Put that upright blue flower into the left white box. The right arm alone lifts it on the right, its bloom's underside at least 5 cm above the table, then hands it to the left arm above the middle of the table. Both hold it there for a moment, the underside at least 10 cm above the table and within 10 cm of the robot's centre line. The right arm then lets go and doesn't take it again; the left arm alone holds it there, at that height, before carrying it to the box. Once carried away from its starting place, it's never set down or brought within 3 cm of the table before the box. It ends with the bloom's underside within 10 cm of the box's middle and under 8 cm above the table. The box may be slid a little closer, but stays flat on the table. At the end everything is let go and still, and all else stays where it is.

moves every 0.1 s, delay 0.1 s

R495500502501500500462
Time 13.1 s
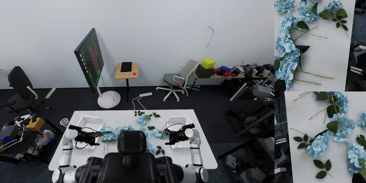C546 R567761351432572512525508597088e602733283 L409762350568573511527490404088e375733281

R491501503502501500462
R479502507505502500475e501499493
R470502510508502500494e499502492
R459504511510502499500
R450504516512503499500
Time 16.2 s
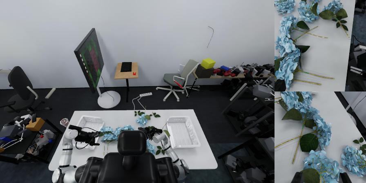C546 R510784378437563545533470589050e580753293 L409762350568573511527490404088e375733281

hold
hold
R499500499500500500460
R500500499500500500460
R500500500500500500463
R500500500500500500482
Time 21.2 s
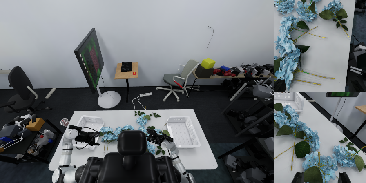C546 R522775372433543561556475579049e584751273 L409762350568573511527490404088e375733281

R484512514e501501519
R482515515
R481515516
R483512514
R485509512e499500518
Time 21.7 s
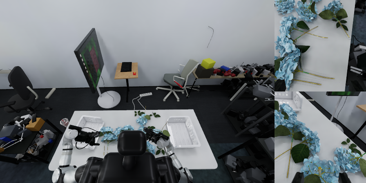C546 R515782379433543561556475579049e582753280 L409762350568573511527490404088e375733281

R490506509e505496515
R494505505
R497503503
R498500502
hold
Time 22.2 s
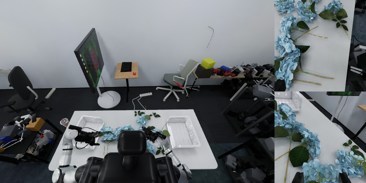C546 R512784382433543561556475579049e582753285 L409762350568573511527490404088e375733281

hold
hold
R499500500500499501460
R500500500500499501460
R501500501500500500464
R500500500500500500483
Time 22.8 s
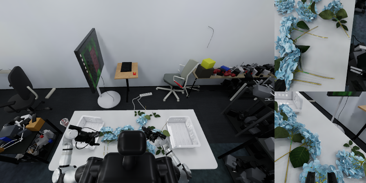C546 R512784382433542561556475579003e582753285 L409762350568573511527490404088e375733281

hold
hold
hold
hold
hold
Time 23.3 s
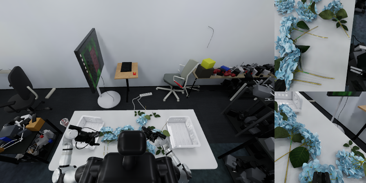C546 R511784382432542560556476579000e582753285 L409762350568573511527490404088e375733281

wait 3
R500495500
R500491500
R501483501
R501478501
R501467501
R501460501
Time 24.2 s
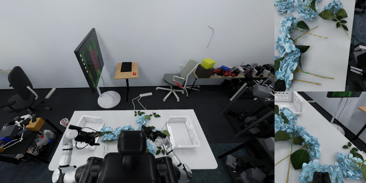C546 R511776381432543560556477580000e583752287 L409762350568573511527490404088e375733281

R500455502
R499455502
R498456502
R497457502
R497464502
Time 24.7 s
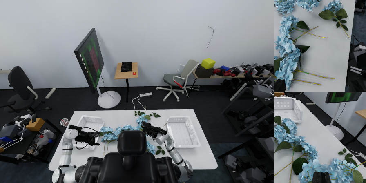C546 R510757381432543560556477580000e585749291 L409762350568573511527490404088e375733281

R497471502
R499481501
R500487501
R500494501
R500497501
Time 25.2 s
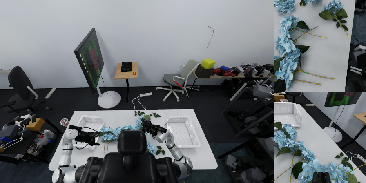C546 R509746382432542560556476579000e586747297 L409762350568573511527490404088e375733281

hold
hold
hold
R499499500 L505499502501500499460
R498499500 L509497504502500499460
R495499501499498501500 L521494508504499497465e498496499
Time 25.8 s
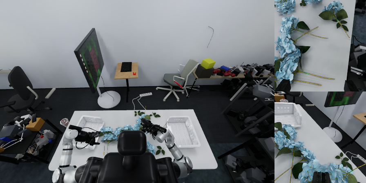C546 R509745382433542561556476579000e586747298 L411761350568572512527491404055e375733281

R491499500498497502500 L531491512505499495485e499498500
R489499501497497503500 L542489514506500494495
R486498501496496504500 L551485519509500493500
R483498502496495504500 L557483521510499492500
R480497502496494505500 L558483521510499491500
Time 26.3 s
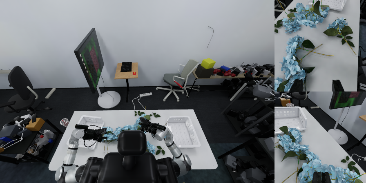C546 R503744382426541554552483584000e584747303 L432755360575562524530500405041e379738285

R480497501495494505500 L559482521511500491500
R480497502495494505500 L560482521511500491500
R482497502496494504500 L559485521510499491500
R484498502496495504500 L558489521510499491500
R486498501496496503500 L552497518508500493500
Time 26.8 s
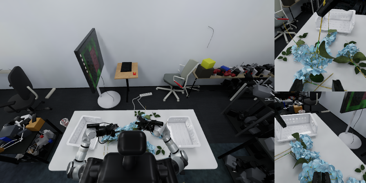C546 R494743383418539542544494590000e580746310 L461748372582544536534513407041e390747293

R488498501497496503500 L547504516505501495500
R490498501498497503500 L536508514503500497500
R492500501498498502500 L529509511502500497500
R494500500 L519507507
R496500500 L512504504501500499500
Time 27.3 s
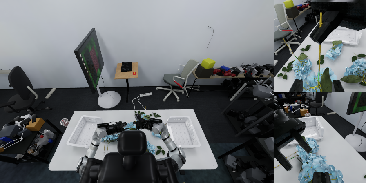C546 R490742383415537537540499592000e577746313 L478751378584538539535517408041e400753299

R498500499 L505501502
L502501501
L501500501
hold
hold
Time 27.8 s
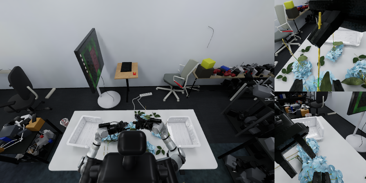C546 R490742383415538537539499592000e577746313 L479751379584537539535518408041e402754300

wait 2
L505502502
L509503503
L517506506
L523508509
L524508508500501500500
L521507507
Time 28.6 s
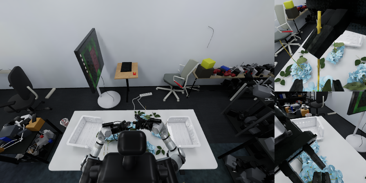C546 R490742383415538537539499592000e577746313 L487754383584537539535518408041e407755303

L515505505
L511503503501501501500
L505501502
hold
hold
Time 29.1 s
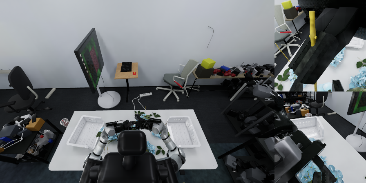C546 R490742383415538537539499592000e577746313 L492756384584537539534519408041e410755306

hold
L500500500500500500460
L500500500500500500460
L500500500500500500474
L500500500500500500494
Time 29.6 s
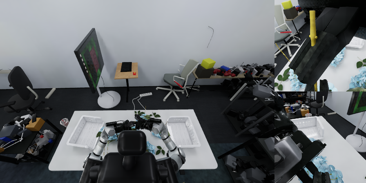C546 R490742383415538537539499592000e577746313 L492756384584537539534519408002e410755306

hold
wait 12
R500500500500500500540
R501500500500500500540
R505498498500500500529
R510496496499500500509
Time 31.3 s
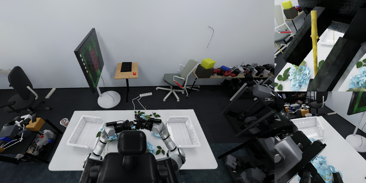C546 R490742383415537537539500592038e579745312 L492756384584537539534519408001e410755306

R522492492
R532489489
R541489489
R545490489
R540493492
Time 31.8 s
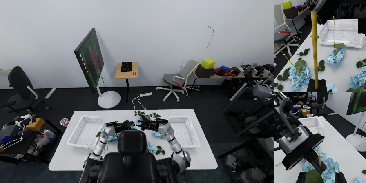C546 R505736377414537536539501592039e586743307 L492756384584537539534519408001e410755306

R533495494
R522497495
R515499497
R507500498
R503500500
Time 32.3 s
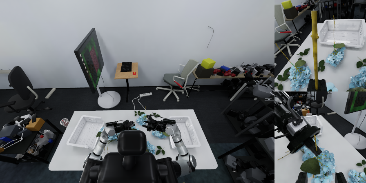C546 R515734376415537537539500592039e592740301 L492756384584537539534519408001e410755306

hold
hold
L495500502500498500500
L490500503500496500500
L477500506501492500500
L466501509501489500500
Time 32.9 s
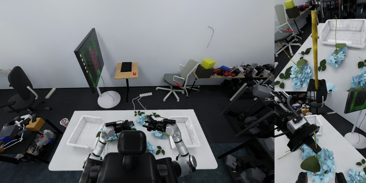C546 R515734376415538536539500592039e592740301 L489756385583537542538519409001e410755304

L452501512502485501500
L444501514502482501500
L439501515502481501500
L438501515502481501500
L438500514503480501500
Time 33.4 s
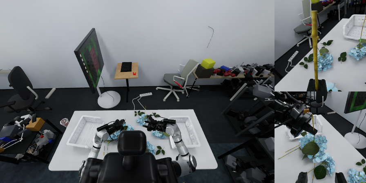C546 R515734376415538536539500592039e592740301 L461755393565536568564523427001e404757292

L438500513503480501500
L438501511502480500500
L438501510502480500500
L438500508502480500500
L438500507503480500500
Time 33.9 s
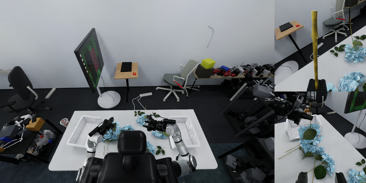C546 R515734376415538536539500592039e592740301 L429755398536533587585527455001e404758283

L438500506503480501500
L438502504502479500500
L438501504502479500500
L438502503502480500500
L439501504503480500500
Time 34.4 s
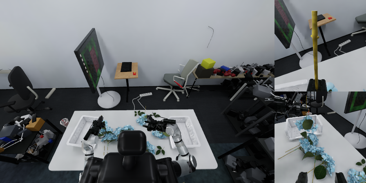C546 R515734376415538536539500592039e592740301 L401755400505529596594530486001e408760280

L440501505503479500500
L440503507503481500500e502500513
L439504508503483500500e493497515
L443506507502485501500
L451505507502486500500
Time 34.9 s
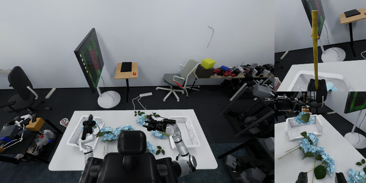C546 R515734376415538536539500592039e592740301 L367758403470523593593531522001e411760287

L461504506501489500500
L469503505501491499500
L479501503501494499500
L487500502501496500500e495497504
L493500501e494498500
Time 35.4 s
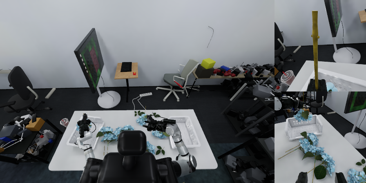C546 R515734376415538536539500592039e592740301 L354759405458522588589530535001e411759293

L498500500
hold
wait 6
L499506500
L500512500
L500528500
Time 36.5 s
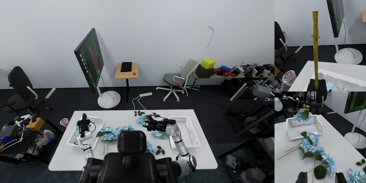C546 R515734376415538536539500592039e592740301 L353761405457521588588530536001e410759293

L501540500
L501552499
L501555499
L501550499
L501542499
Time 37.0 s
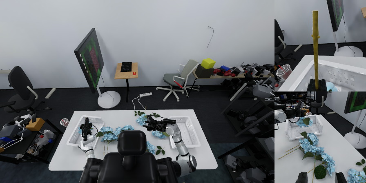C546 R515734376415538536539500592039e592740301 L353784405457522588588530536001e411759293

L501527501
L501521501
L500513502
L500511501
L501505501
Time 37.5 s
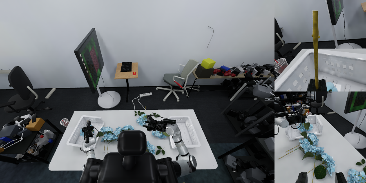C546 R515734376415538536539500592039e592740301 L353794405457522588588531536001e410758295

hold
hold
hold
hold
hold
hold
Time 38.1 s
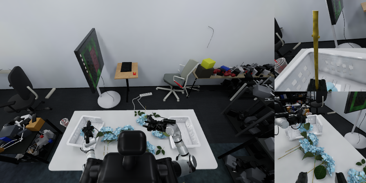C546 R515734376415538536539500592039e592740301 L353794405457522588588530536001e409758295

hold
L500500500500500500540
L500500499500500500540
L502497495500500500540
L504493491500500500540
L507483481500500500540
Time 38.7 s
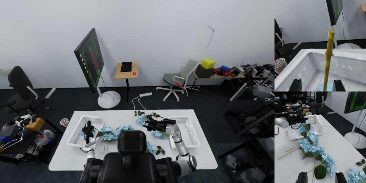C546 R515734376415538536539500592039e592740301 L354792404457522588588530536059e411759292

L511474473500500500528
L511464470500500500512
L511459471
L508462476
L507470480
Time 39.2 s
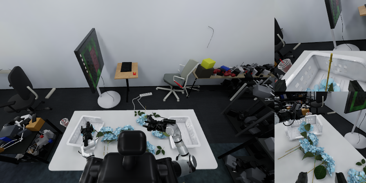C546 R515734376415538536539500592039e592740301 L360777393458522588589530535087e417762280

L504481486
L502488491
L500496495e494498493
L499499497e494498495
hold
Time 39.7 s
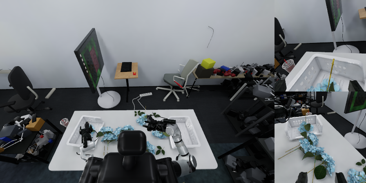C546 R515734376415538536539500592039e592740301 L362770388457522588589529536087e418763274

hold
hold
hold
hold
hold
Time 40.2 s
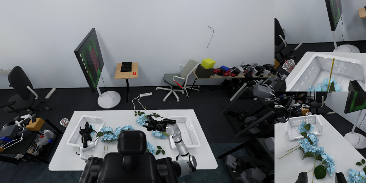C546 R515734376415538536539500592039e592740301 L362770388457522588589530536087e418762274

hold
hold
hold
hold
hold
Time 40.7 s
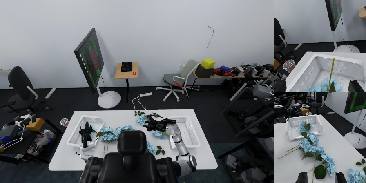C546 R515734376415538536539500592039e592740301 L362770388457522588589530535087e418762274

hold
hold
hold
hold
hold
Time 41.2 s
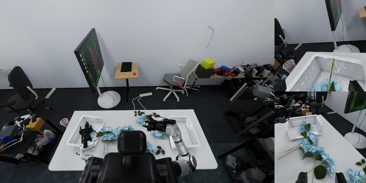C546 R515734376415538536539500592039e592740301 L362770388457522588589530535087e418762274

done
